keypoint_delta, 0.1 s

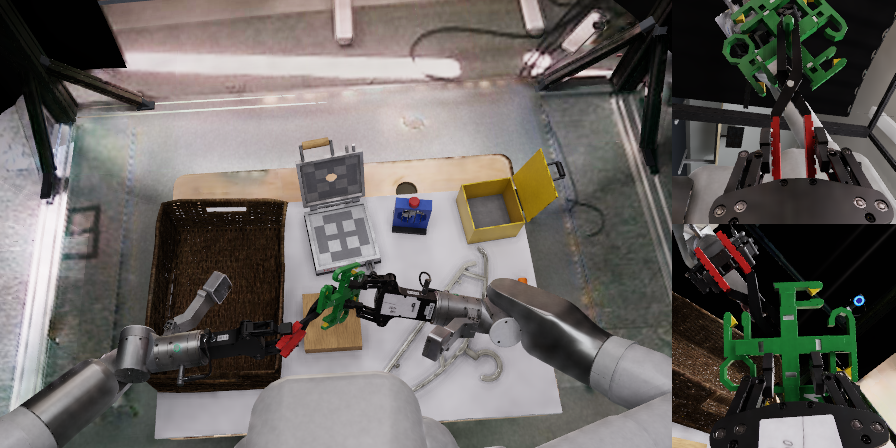R 12 962 301, -98 -18 11, 21 -72 66, 30. L -99 951 231, 98 -14 10, -16 -96 24, 35. Camera 1238, -2 91 41, 100 2 0

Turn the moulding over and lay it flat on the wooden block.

R500500500501497503499503497 L500500500503514496498485503
